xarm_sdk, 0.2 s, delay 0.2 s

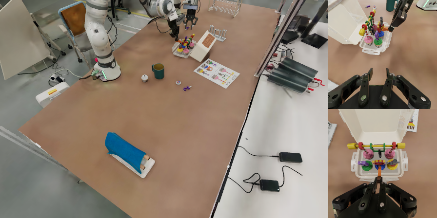R 283 17 85, 30 0 -95, 1 -100 0, 13. L 292 233 81, 12 -53 -84, -98 -22 0, 47. Camera 861 -1148 858, -32 50 -81, 86 50 -3
right.set_servo_cartesian([283.0, 16.8, 85.0, 179.9, -17.6, 0.6])
right.set_gripper_position(128)
left.set_servo_cartesian([291.6, 233.3, 80.6, 179.8, -33.0, -77.3])
left.set_gripper_position(455)

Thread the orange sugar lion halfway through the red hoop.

right.set_servo_cartesian([287.9, 17.5, 86.7, 177.8, -15.9, 2.8])
right.set_gripper_position(129)
left.set_servo_cartesian([290.6, 232.6, 81.9, 179.8, -33.0, -77.3])
left.set_gripper_position(452)
